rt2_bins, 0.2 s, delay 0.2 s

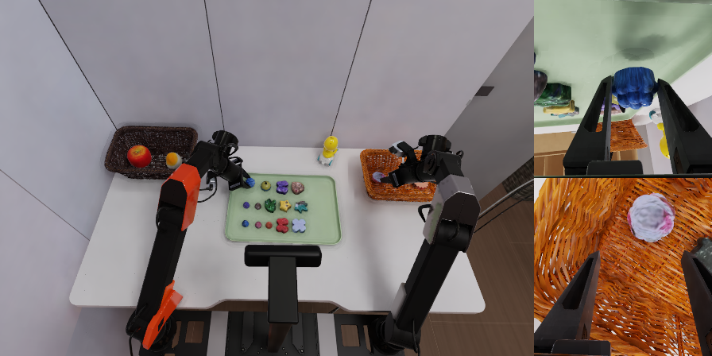R 457 -383 94, 47 26 -85, 46 -89 -1, 58. L 458 93 38, 15 -53 -83, 99 14 8, 33. Camera -111 29 900, 56 0 -83, 2 -100 2

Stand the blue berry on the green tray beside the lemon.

0 131 127 126 128 129 129 101 127 126 126 125 132 132 255
